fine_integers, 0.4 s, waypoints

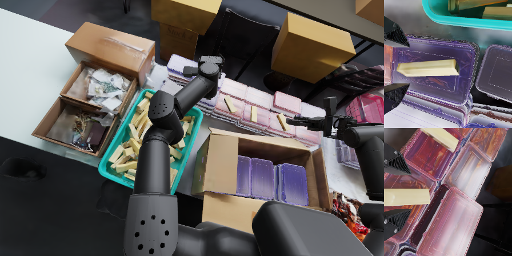R 627 -310 184, 41 36 -84, 55 -83 -9, 55. L 636 156 150, 12 -22 -97, 99 12 10, 60. Camera 100 232 916, 37 -5 -93, 28 -95 16
62701,-30993,18418,-26912,-7656,-7436,5486,63593,15613,15001,19302,21606,-1225,5991

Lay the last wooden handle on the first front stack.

62702,-30987,18414,-26908,-7657,-7451,5641,63663,15620,19937,19276,21539,-1102,6007
